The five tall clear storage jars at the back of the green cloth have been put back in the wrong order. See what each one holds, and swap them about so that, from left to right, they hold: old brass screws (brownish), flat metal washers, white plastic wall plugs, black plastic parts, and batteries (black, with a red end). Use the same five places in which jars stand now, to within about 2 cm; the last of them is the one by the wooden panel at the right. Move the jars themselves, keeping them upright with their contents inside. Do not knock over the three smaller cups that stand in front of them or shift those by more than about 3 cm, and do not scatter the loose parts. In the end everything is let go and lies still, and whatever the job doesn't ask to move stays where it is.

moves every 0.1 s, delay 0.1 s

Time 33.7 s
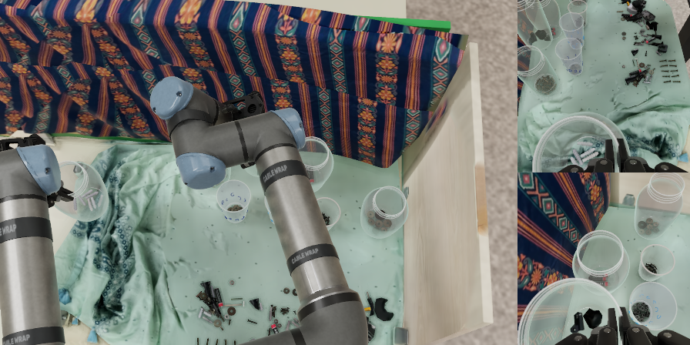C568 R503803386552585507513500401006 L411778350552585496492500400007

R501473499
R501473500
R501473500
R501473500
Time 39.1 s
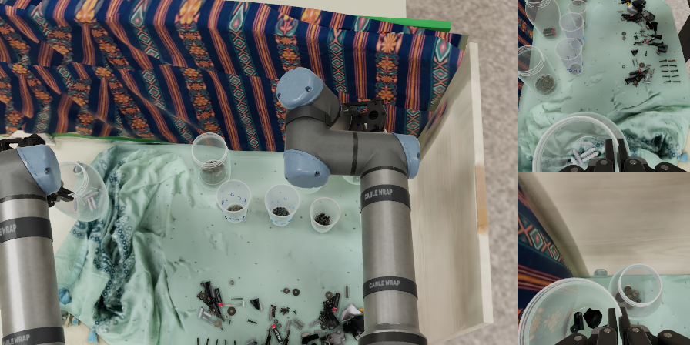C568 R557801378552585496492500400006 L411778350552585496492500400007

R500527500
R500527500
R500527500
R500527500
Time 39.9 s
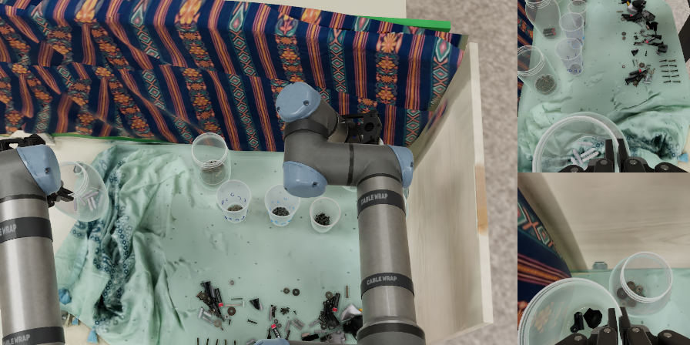C568 R557813379552585496492500400006 L411778350552585496492500400007

R500527500
R500527500
R500527500
R500527500
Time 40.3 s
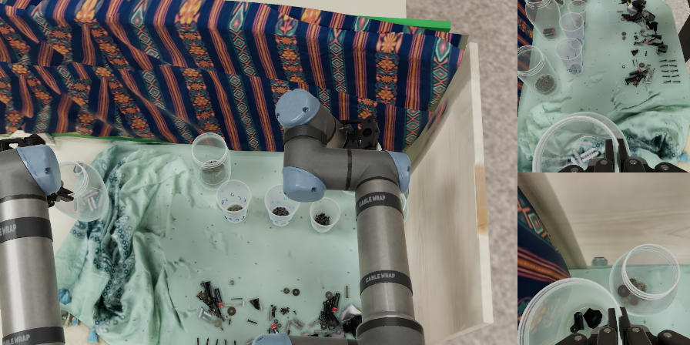C568 R557819379552585496492500400006 L411778350552585496492500400007

R500527500
R500526500
R500522500
R500518500
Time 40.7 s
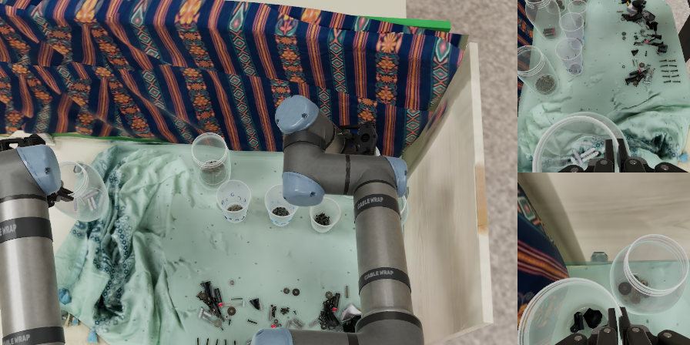C568 R557825379552585496492500400006 L411778350552585496492500400007

R500514500
R500511500
R500508499500500500529
R500507499500500500529
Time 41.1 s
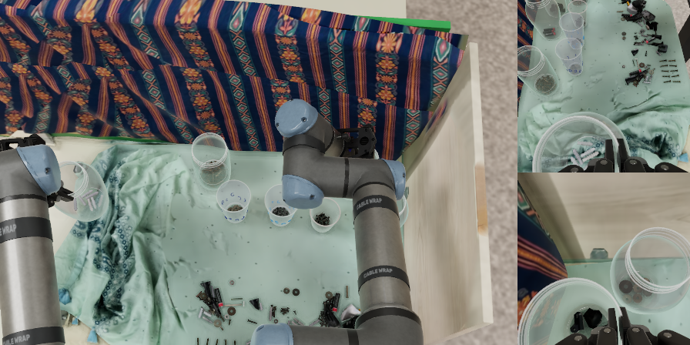C568 R557828379552585496492500400006 L411778350552585496492500400007

R500505499500500500529
R500504500499500500529
R500497500499500500519
R500491500499500500505
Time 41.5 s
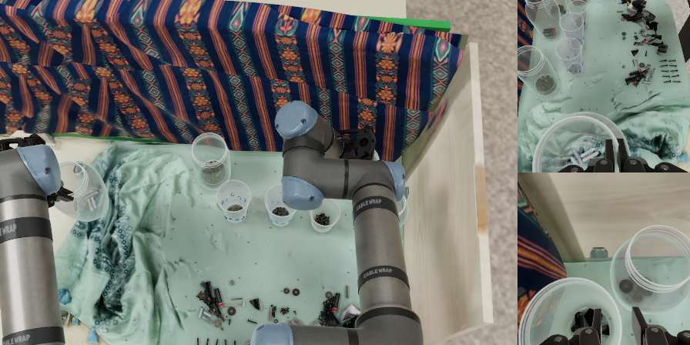C568 R557828378552585496492500400035 L411778350552585496492500400007

R500484500
R499479500
R499475500
R499474500
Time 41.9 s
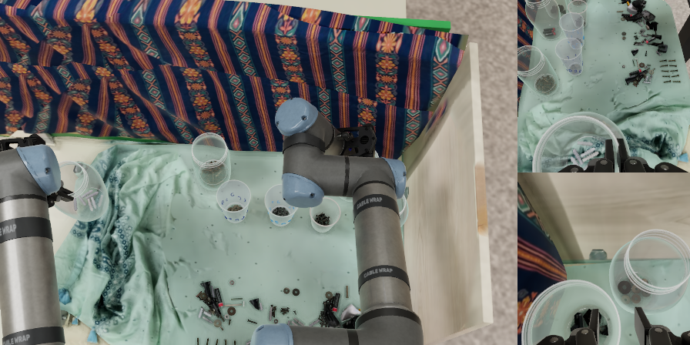C568 R557825378552585495492499400035 L411778350552585496492500400007

R500474500
R500476500
R500482500
R500488501
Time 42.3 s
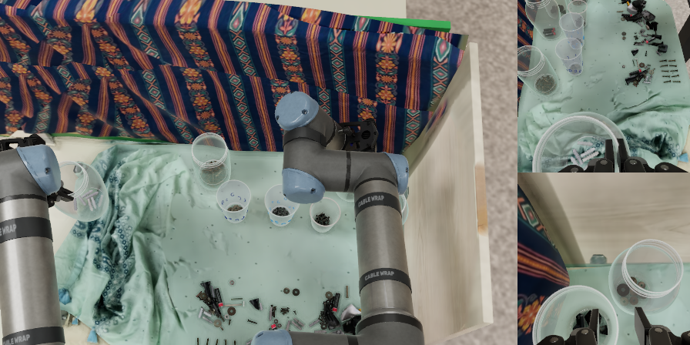C568 R557819378552585495492499400035 L411778350552585496492500400007

R500493501
R500496501
R500497500
R500498500
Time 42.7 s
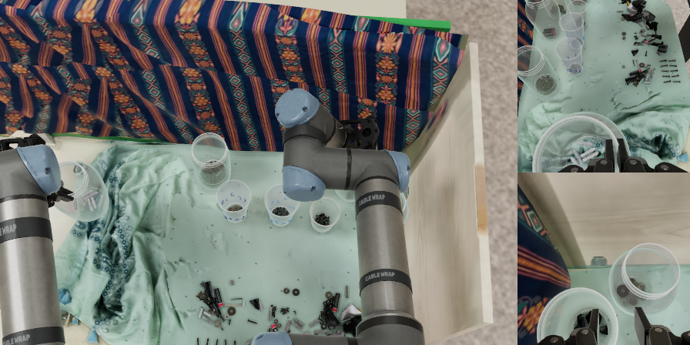C568 R557818379552585495492499400035 L411778350552585496492500400007

R500498500
hold
hold
hold
hold
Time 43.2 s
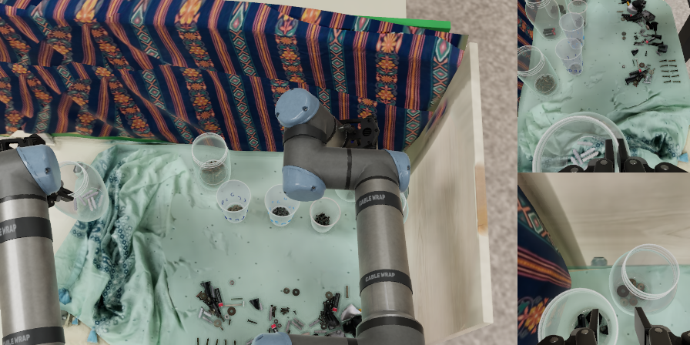C568 R557817378552585495492500400035 L411778350552585496492500400007

hold
R511500487
R532499457
R551500427
R554501418
R542502433
R526503454
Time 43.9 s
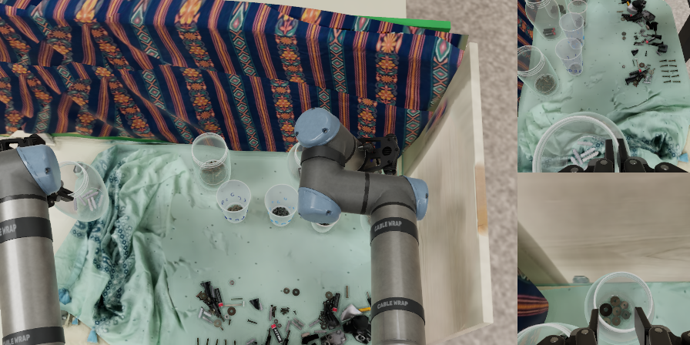C568 R569817363552585495492500400035 L411778350552585496492500400007

R514503474
R506502487
R503501495
R500501500
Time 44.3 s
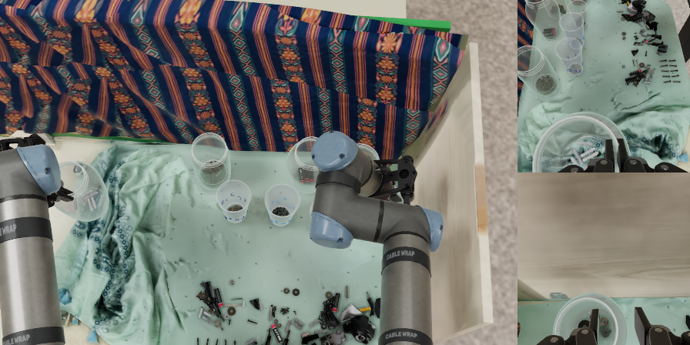C568 R573817356552585495492500400035 L411778350552585496492500400007

R498500504
R497500505
R497500505
R498500505
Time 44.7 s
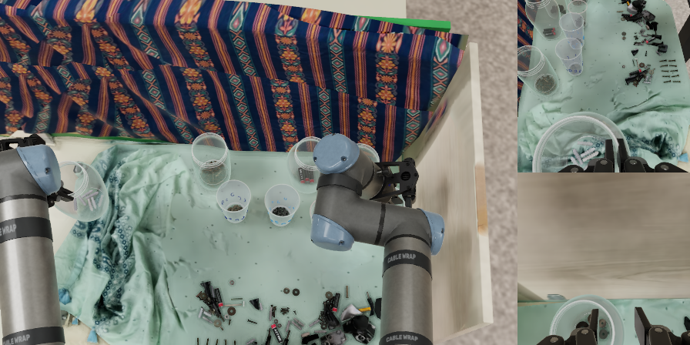C568 R573817356552585495492500400035 L411778350552585496492500400007

R499500503
hold
hold
hold
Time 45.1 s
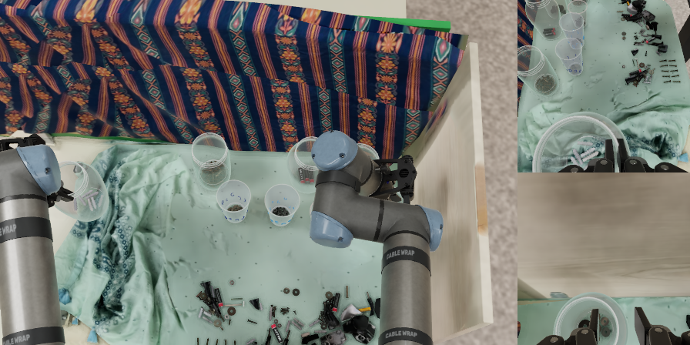C568 R573817357552585495492499400035 L411778350552585496492500400007

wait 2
R500506499500500500494
R500512499500500500494
R500517499500500500494
R500522499
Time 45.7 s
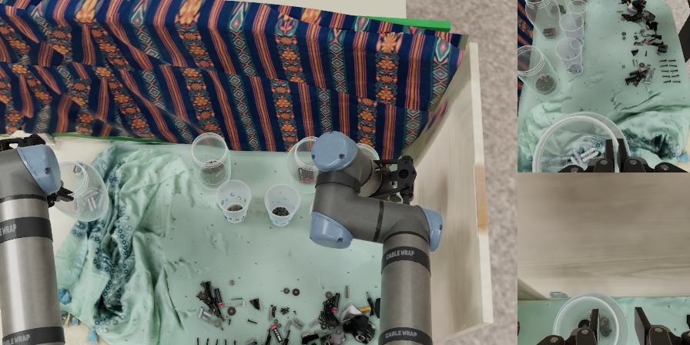C568 R573819357552585495492500400031 L411778350552585496492500400007

R500524500
R500525500
R500521500
R500521500
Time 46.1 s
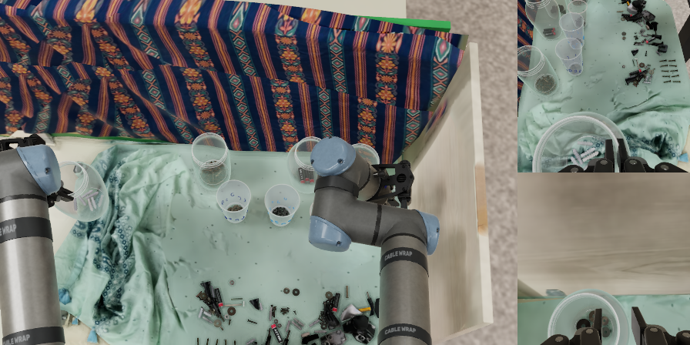C568 R573824357552585495492500400030 L411778350552585496492500400006

R500521500
R500519500
R500516500
R500512500500500500470
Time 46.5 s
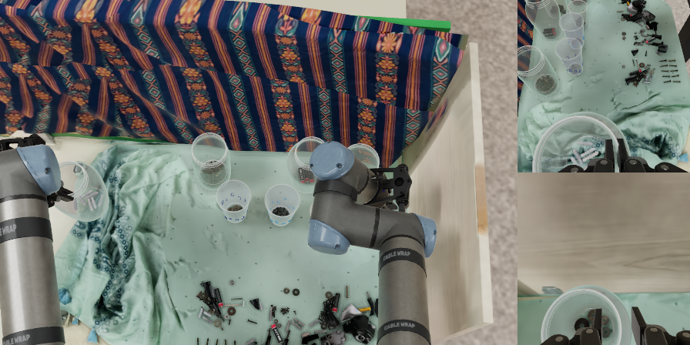C568 R573829357552585495492500400030 L411778350552585496492500400006

R500508500500500500470
R500505500500500500470
R500503500
R500496500500500500483
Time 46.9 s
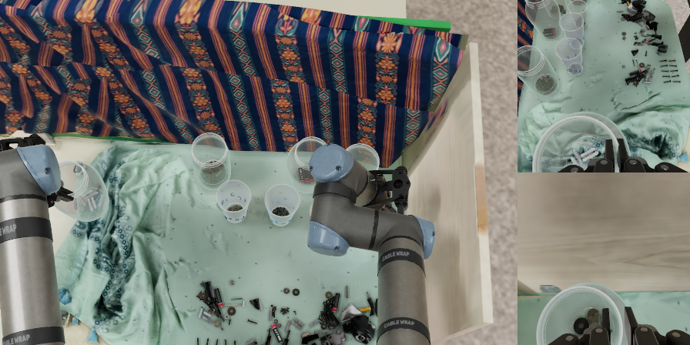C568 R573831357552585495492500400007 L411778350552585496492500400006

R500490500500500500493
R500484500500500500493
R500478500500500500493
R500474501
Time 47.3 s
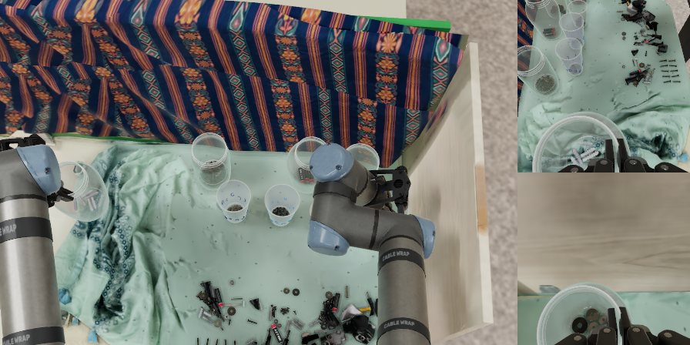C568 R573829357552585495492499400007 L411778350552585496492500400006

R500473501
R500472501
R500472500
R500472500
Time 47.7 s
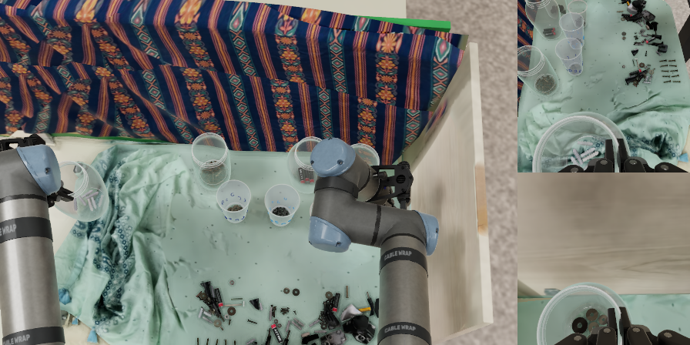C568 R573823357552585495492499400007 L411778350552585496492500400006

R500472500
R500472500
R500472500
R500472500
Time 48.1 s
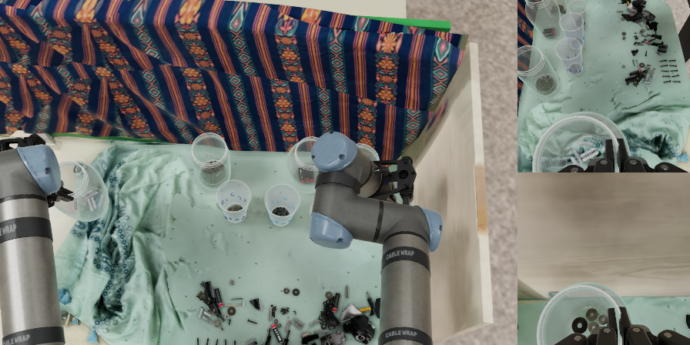C568 R573817357552585495492499400007 L411778350552585496492500400006

R500472501
R501472501
R501472501
R500472500
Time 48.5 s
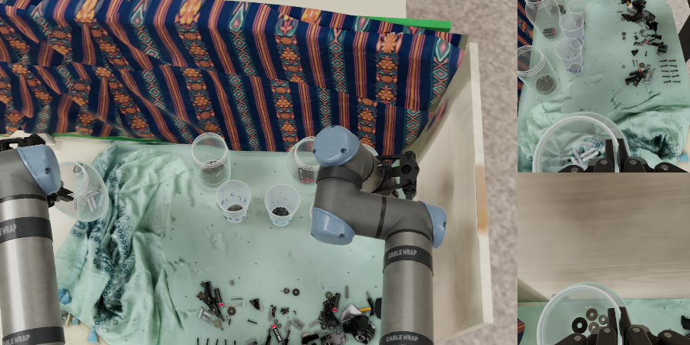C568 R573811357552585495492499400007 L411778350552585496492500400006

R500472500
R500472500
R500472500
R500472500
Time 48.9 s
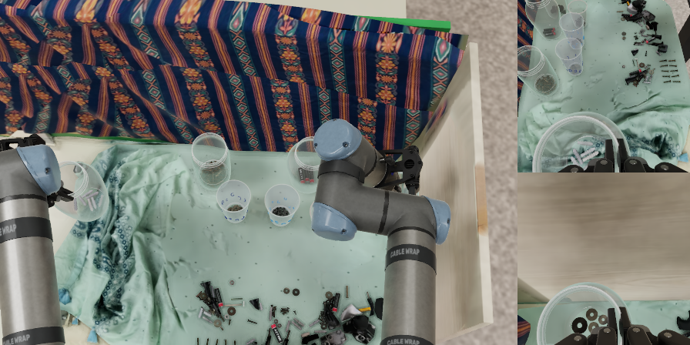C568 R573805357552585495492499400007 L411778350552585496492500400006

R500472500
R500472500
R500473500
R500473500
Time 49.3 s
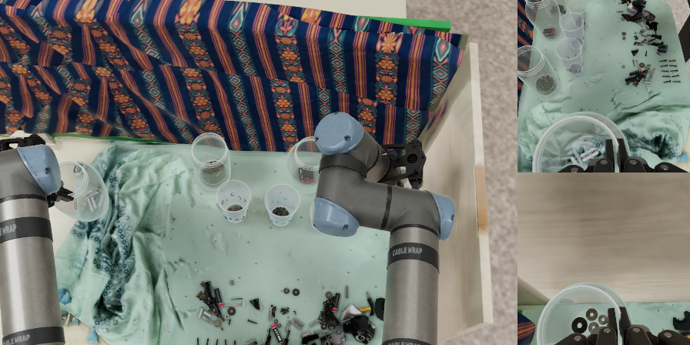C568 R573799357552585495492499400007 L411778350552585496492500400006

R500472500
R500472500
R500472500
R500472500
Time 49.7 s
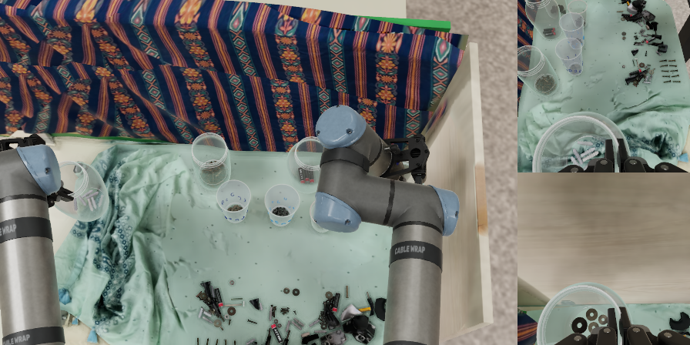C568 R573793357552585495492499400007 L411778350552585496492500400006

R500472500
R500472500
R500478499
R500484499
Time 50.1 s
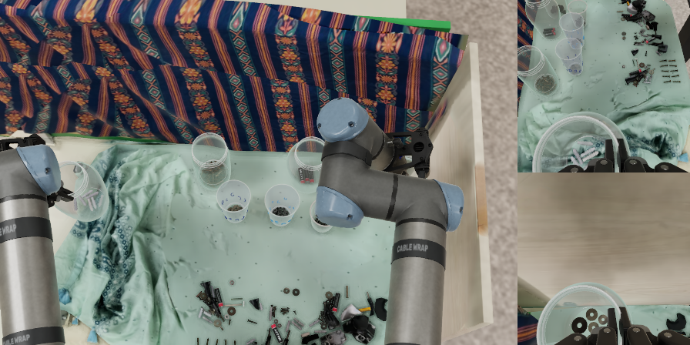C568 R573787357552585495492499400007 L411778350552585496492500400006

R500490499
R500494499
R500496500
R500497500
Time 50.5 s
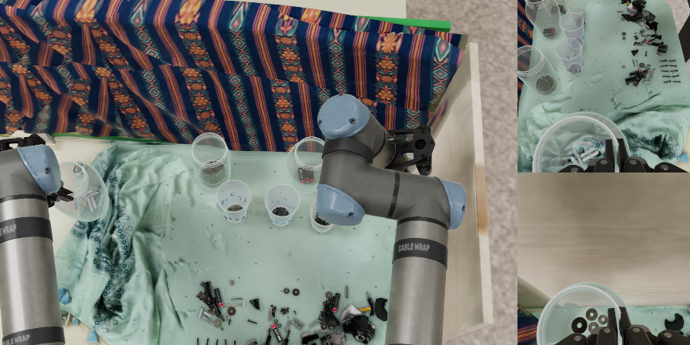C568 R573785357552585495492499400007 L411778350552585496492500400006

R500498500
hold
hold
hold
